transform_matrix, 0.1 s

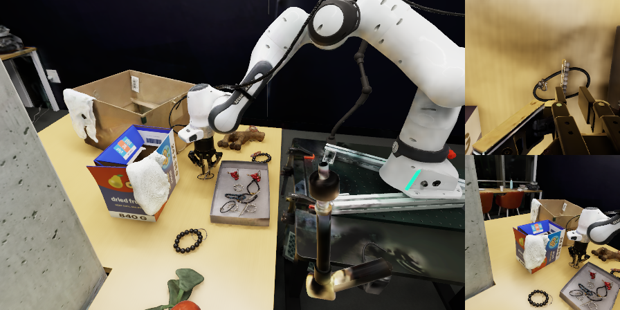R 676 -33 32, -3 3 -100, -100 -7 3, 21. Camera 404 752 683, 17 -80 -57, -98 -21 0
matrix: 0.068 -0.997 -0.034 0.676 -0.997 -0.069 0.031 -0.033 -0.033 0.032 -0.999 0.032; gripper: 0.021

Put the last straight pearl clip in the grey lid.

matrix: 0.084 -0.996 -0.006 0.683 -0.996 -0.084 -0.004 -0.037 0.003 0.006 -1.000 0.022
